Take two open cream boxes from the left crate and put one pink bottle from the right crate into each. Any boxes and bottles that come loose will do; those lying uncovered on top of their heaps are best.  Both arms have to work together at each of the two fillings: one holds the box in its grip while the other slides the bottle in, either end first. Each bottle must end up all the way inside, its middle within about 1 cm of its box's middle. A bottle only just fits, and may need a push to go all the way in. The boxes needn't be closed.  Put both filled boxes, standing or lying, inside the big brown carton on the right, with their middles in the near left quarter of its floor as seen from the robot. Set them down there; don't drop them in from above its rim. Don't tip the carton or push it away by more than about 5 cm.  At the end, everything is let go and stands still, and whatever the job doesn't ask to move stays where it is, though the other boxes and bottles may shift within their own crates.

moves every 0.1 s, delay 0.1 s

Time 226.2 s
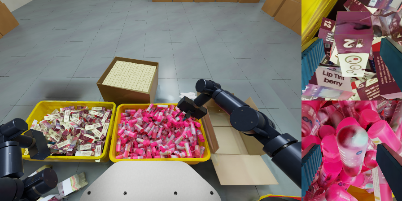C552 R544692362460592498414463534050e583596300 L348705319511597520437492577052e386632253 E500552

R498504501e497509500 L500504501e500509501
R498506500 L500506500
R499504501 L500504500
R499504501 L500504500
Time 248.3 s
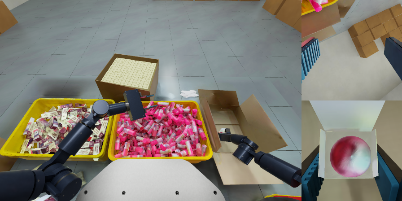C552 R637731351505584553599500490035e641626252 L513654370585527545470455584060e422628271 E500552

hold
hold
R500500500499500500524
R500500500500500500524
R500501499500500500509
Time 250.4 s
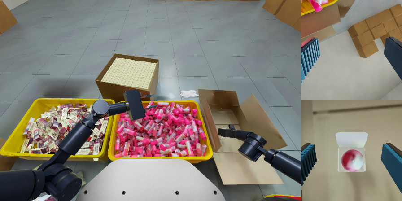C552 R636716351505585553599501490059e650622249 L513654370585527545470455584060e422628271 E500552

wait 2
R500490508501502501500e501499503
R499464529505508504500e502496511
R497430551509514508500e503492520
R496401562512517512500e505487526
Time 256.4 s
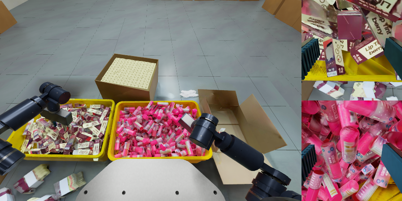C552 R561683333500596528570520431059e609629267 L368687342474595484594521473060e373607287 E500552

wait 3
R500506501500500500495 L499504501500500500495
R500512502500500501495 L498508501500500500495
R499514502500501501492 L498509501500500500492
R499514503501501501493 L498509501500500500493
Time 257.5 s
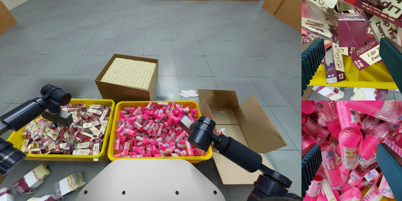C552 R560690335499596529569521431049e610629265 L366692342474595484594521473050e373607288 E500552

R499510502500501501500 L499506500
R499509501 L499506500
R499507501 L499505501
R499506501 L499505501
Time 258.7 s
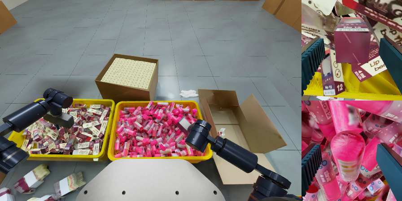C552 R560699336499596529568522430049e609630265 L364698342474595484594521473050e376608288 E500552

R499503501 L500503500
R499503500 L500503500
R499503500 L499503500
R500502500 L499503500
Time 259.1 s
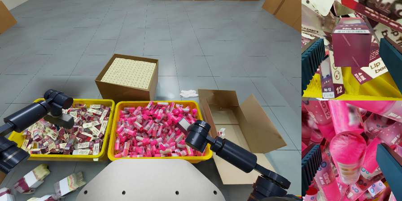C552 R560700336499596529568522430049e609630265 L364699342474595484594521473050e376608288 E500552

R500502500 L500503500
R500503501 L500502500
R500503501 L499502500
R499502500 L499503500
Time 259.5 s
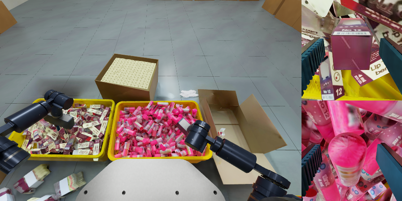C552 R560701337499596529567522430049e609630265 L364700342474595484594521473050e376608289 E500552

R499502500 L500503500
R500503501 L500503500
R500503501 L500502500
R499502500 L500502500
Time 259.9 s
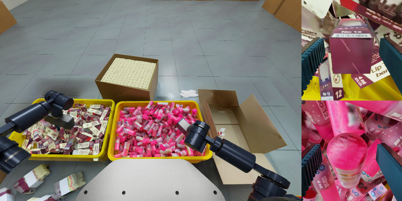C552 R560702337499596529567522430049e608630265 L364701342474595484594521473050e377608289 E500552

hold
hold
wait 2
R500500500500500500495 L500500500499501500495
R500500500501500500495 L499500500500501500495
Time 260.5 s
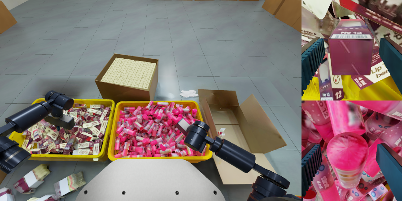C552 R560702337499596529568522430048e608630265 L364702342474595483594521473049e377608289 E500552

R500501500501500500490 L500500501500500500490
R500501500500500500495 L500501499499500500495
R500500500500500500490 L500500500500500500490
R500500500500500500495 L499500500500500500495
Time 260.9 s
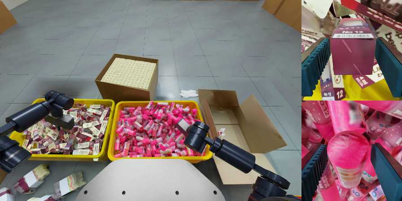C552 R559702337499596529568522430033e608630264 L364702342474595484594521472035e377608289 E500552

R500501500500500500490 L500501500500500500490
R500501500500500500495 L500501500500500500490
R500500500500500500490 L500500500500500500490
R500500500500500500495 L500500500500500500495
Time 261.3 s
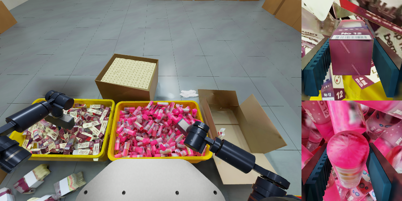C552 R559702337499596529568522430029e608630264 L364702342474595484594521472034e377608289 E500552

R500500500500500500490 L500501500500500500495
R500501500500500500495 L500501500500500500495
R500501500500500500495 L500500500500500500505
R502495502500500500495 L501494501
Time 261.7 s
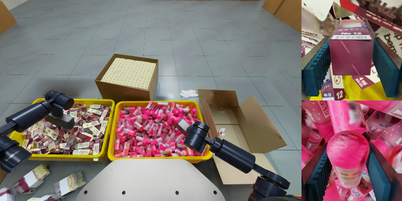C552 R559702337499596529568522430028e608630265 L364702342474595484594521472035e377608289 E500552

R505489503500500500505 L503489501
R506488503 L503487501
R505489503 L502487501
R505488503 L502487502
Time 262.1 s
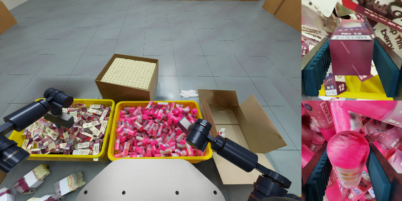C552 R561698338499596529567522430028e609629265 L365697343474595484594521471035e376607289 E500552

R506488503 L502488501
R506489503 L503488501
R505489503 L502487501
R504488503 L501487501
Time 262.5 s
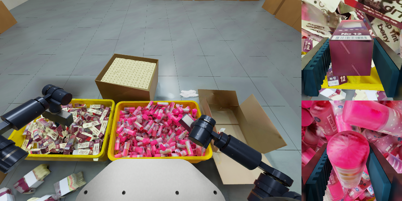C552 R564692339499596529567522430028e611629267 L366691343474595483594521471035e374606289 E500552

R503488502 L501487501
R502488502 L501487501
R503487502 L501487501
R503488502 L501487500
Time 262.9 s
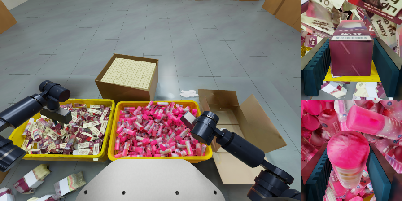C552 R565687340499596529567522430028e612628268 L367685344474595483594521471035e373605289 E500552

R502494501 L501493500
hold
hold
hold
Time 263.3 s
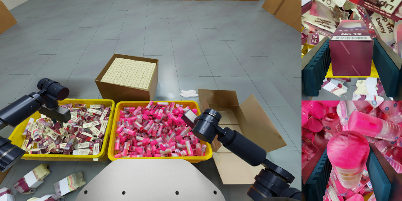C552 R565685340499596529567522430028e611627270 L367683344474595484594521471035e373605289 E500552

R484482512504497504500e496498505
R446428537516490512500e485490519
R410363552530483520500e473480532
R442406531520489513500e481486521
R443386518523487514500e478481523
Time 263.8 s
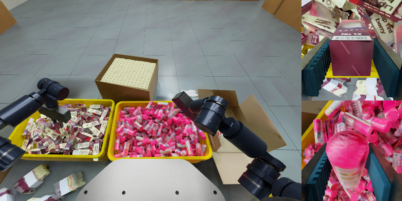C552 R540647356474581553570553453028e604621279 L367683343474595484594521472035e372605289 E500552

R423324508535480521500e469470532
R455389499522488513500e480480520
R471414488517491510500e484483514
R474415484518491510500e485484512
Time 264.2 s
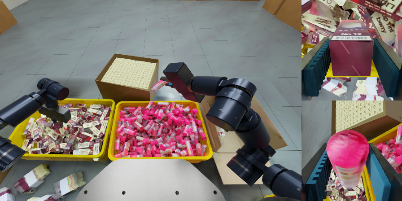C552 R520598357449552568563577488028e596614287 L367683344474595484594521472035e373605289 E500552

R488458491509496505500e492492506
R498493498
R500500500
hold
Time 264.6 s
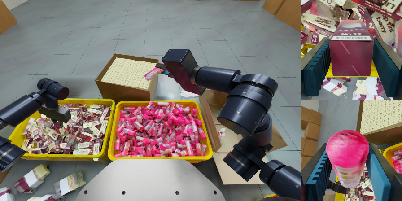C552 R515582353442541570558582501028e593610289 L367683344474595484594521472035e372605289 E500552

hold
L500499500499501499500e499498501
L500493501498503495500e495493503
L502484502497505490500e490486504
L503476502496508486500e486479506
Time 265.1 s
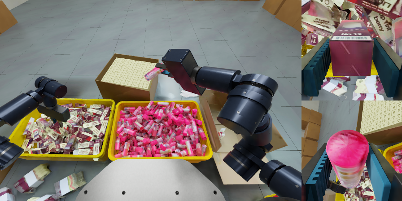C552 R515582353442541570558582501028e593610289 L367679344481596482594513467035e370601290 E500552

L506468504497511482500e483474506
L509460505499512479500e481470505
L512454507501513477500e480467504
L514449509504514476500e481466502
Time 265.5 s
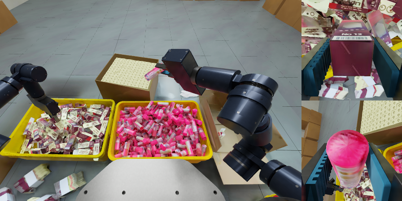C552 R515582353442541570558582501028e593610289 L371663346507598481585484449035e363590292 E500552

L515446510507514477500e483469500
L513447509508513479500e485471498
L513453507508512482500e487475498
L510462506508509487500e490482497
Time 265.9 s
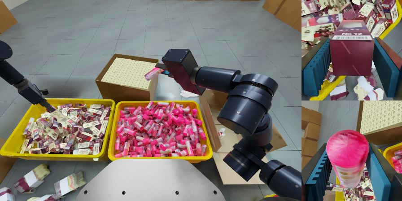C552 R515582353442541570558582501028e593610289 L377644349532594486566467433035e356579292 E500552

L506477504505505492500e494490497
L502491501502502497500e498496499
hold
hold
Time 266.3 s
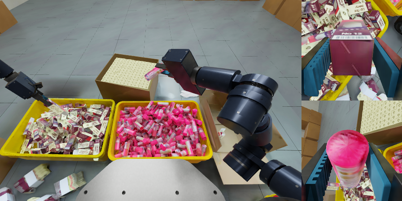C552 R515582353442541570558582501028e593610289 L379635350540591489558466426035e354574291 E500552

hold
hold
L510502502501502497500e503503502
L536506504503507490500e510514505
L569510505506514481500e520527508
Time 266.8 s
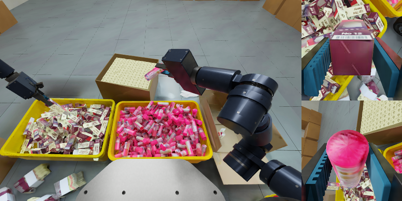C552 R515582353442541570558582501028e593610289 L383635351543589489555464424035e356577291 E500552

L597510503509518472500e531539508
L618503498511519464500e540549506
L626492492513517458500e548554500
L625478487514512453500e555558491
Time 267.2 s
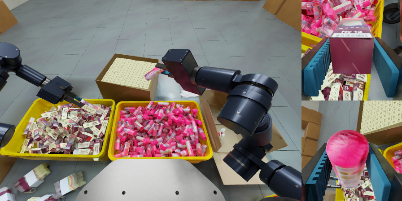C552 R515582353442541570558582501028e593610289 L433636351581557485508464407035e373596292 E500552

L613465484514505451500e560558482
L593456486514498451500e563553474
L571453490512492452500e564545469
L547457496508486458500e561534466
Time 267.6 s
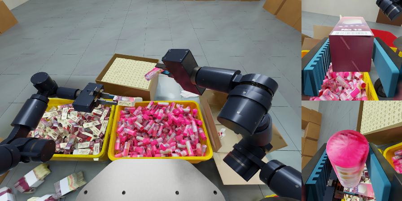C552 R515582353442541570558582501028e593610289 L471620346599498489489486402035e395616285 E500552

L527465500504483464500e555526465
L512474503502483471500e545516470
L504484504500486480500e533509477
L500492503499492489500e520505486
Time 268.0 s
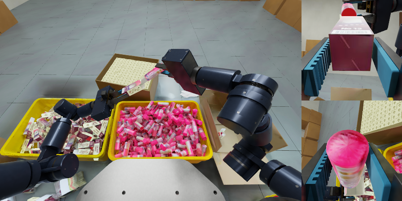C552 R515582353442541570558582501028e593610289 L482606346585448512511494401035e417627272 E500552

L500497501499497496500e507501495
hold
hold
hold
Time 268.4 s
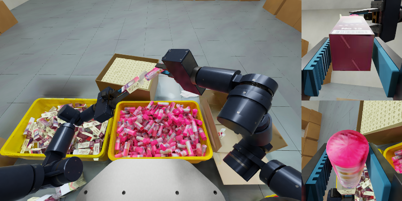C552 R515582353442541570558582501028e593610289 L481605347582445515514493401035e421628269 E500552

hold
R495501500501499499500e499500500
R487503500e497500499
R486504501502499500500e498501499
R493502500e500502499
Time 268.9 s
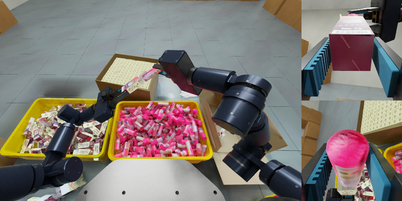C552 R512583353441540570558581503028e593610289 L481605347582445515514493401035e421628269 E500552

hold
hold
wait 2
R499502500e499500500
R496505500e498501498
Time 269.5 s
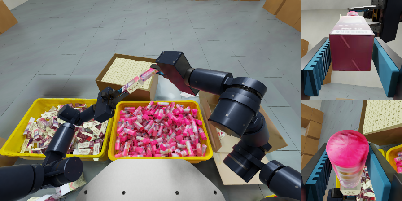C552 R510583353441539571558581504028e592610289 L481605347582445515514493401035e421628269 E500552

R495505499e497502498
R497503499e498500499
hold
hold
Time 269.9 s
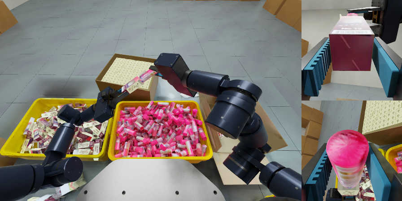C552 R509585353441539571558581504028e592611288 L481605347582445515514493401035e421628269 E500552

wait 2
R496502499e497499500
R490505498e494501498
R489506498e493501497
R494504498e496500499
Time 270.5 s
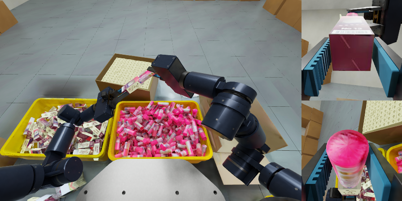C552 R506586353441539571558581504028e591611287 L481605347582445515514493401035e421628269 E500552

hold
hold
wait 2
R493506499e497501498
R481516496499500500500e491505493
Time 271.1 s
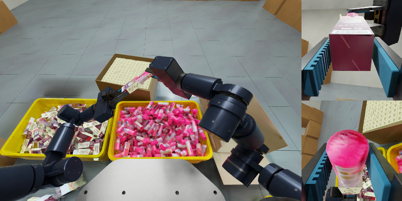C552 R505587352441539571558581504028e590612287 L481605347582445515514493401035e421628269 E500552

R479518495e490506491
R490509497e495503495
R498502499
hold
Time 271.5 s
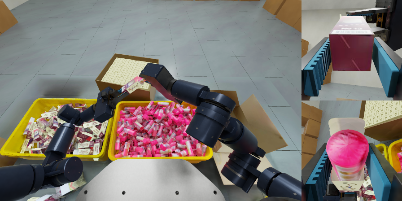C552 R499592351441540570558581503028e588614284 L481605347582445515514493401035e421628269 E500552

hold
hold
R500500500500500500529
R500500500500500500529
R500501500500500499514
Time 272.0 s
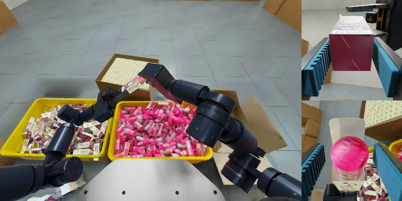C552 R499592351441540570558581503058e588614284 L481605347582445515514493401035e421628269 E500552

hold
hold
hold
hold
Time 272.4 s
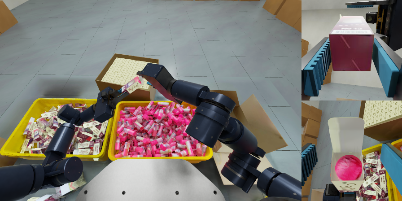C552 R499592351441540570559581503058e588613285 L481605347582445515514493401035e421628269 E500552

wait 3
R497502499498496500500
R494504499496493500500
R493504499495493501500
R494504499496494501500
R495504499496495500500
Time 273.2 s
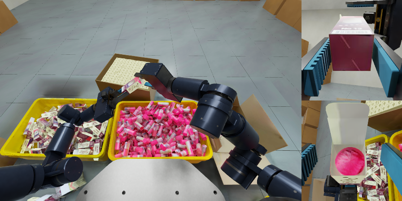C552 R496594350434544561558581504058e589612286 L481605347582445515514493401035e421628269 E500552

R495504499496495500500
R496503499497495500500
R497503500497496500500
R496502500497497500500
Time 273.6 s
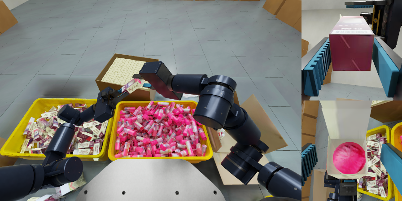C552 R495596350431547555558581504058e590610288 L481605347582445515514493401035e421628269 E500552

R497502499498497500500
R498502499499497500500
R498502500498498500500
R498502500498498500500
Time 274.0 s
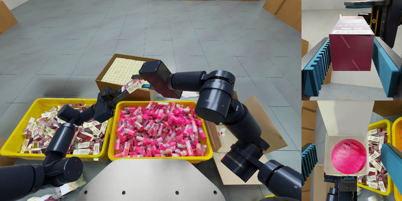C552 R493597350428549550558581503058e590609289 L481605347582445515514493401035e421628269 E500552

R498501500499497500500
R498501500499498500500
R498501499498498500500
R498501499
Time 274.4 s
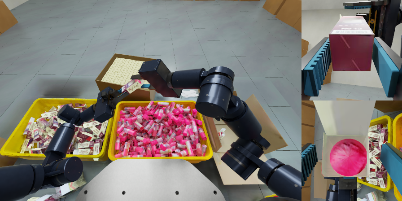C552 R493597350427550546558581504058e591608290 L481605347582445515514493401035e421628269 E500552

R498501500499498500500
R498502500499497500500
R498502500498498500500
R498501500498498500500
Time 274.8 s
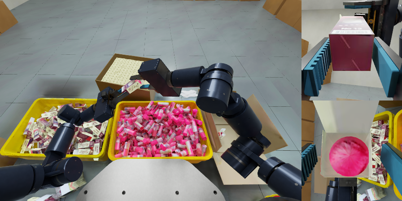C552 R492598350425551543558581504058e591607291 L481605347582445515514493401035e421628269 E500552

R498501499
R498501499499498500500
R498501500
hold
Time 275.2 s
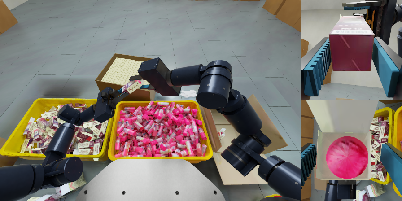C552 R491598350424552540558581504058e591606292 L481605347582445515514493401035e421628269 E500552

hold
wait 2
R500500500500500500495
R500501500499500500495
R500501500500500500490
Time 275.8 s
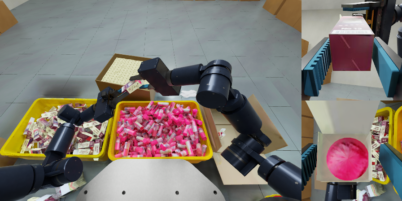C552 R491598350424552539558581504054e591606292 L481605347582445515514493401035e421628269 E500552

R500500500500500500490
R500500500500500500490
R500500500500500500490
R500501500500500500490
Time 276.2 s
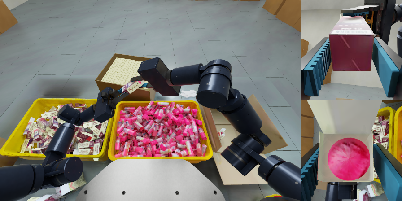C552 R491598350424552540558581504038e591606292 L481605347582445515514493401035e421628269 E500552

R500500500500500500490
R500500500500500500490
R500500500500500500495
R500500500500500500495
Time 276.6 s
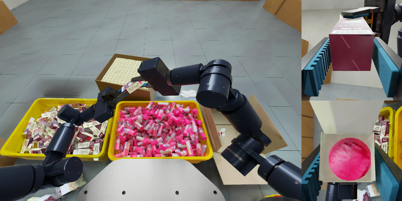C552 R491598350424552540558582504035e591606292 L481605347582445515514493401035e421628269 E500552

R500500500500500500495
R500501500500500500505
hold
hold
L500501500500500500536
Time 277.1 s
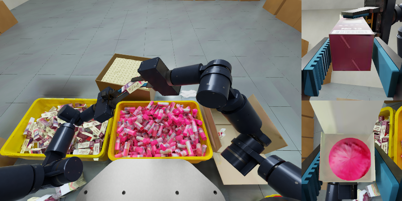C552 R491598350424552540558582504035e591606292 L481605347582445515514493401035e421628269 E500552

L500501500500500500536
L500500500500500500519
hold
hold
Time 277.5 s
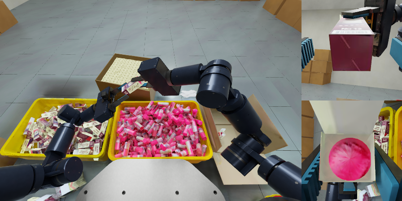C552 R491598350424552540558582504035e592607292 L481605347582445515514493401071e421628269 E500552

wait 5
R508504503e504504498
R528518512500503499500e516513493
R556538522499507497500e530525485
R583556526499509494500e543534474
R608570521500511490500e554538462
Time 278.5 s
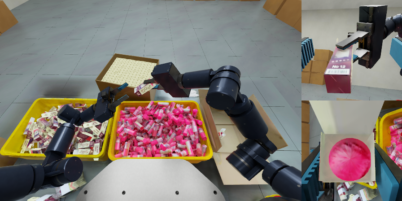C552 R513612358430555545562579500035e604616283 L481605347582445515514493401071e421628269 E500552

R630581510500513486500e563537448
R645583493500512481500e568530437
R654577475499510476500e569519429
R653563460499508473500e566505426
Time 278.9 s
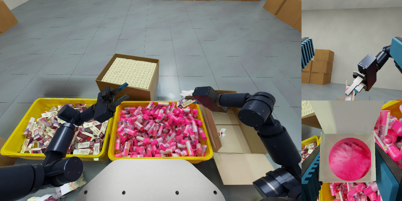C552 R574646356456571556580558489035e630626260 L481605347582445515514493401071e421628269 E500552

R648546448498505471500e563492425
R633527443497501470500e556481432
R612510446497499472500e547473442
R586498455497497476500e537472455
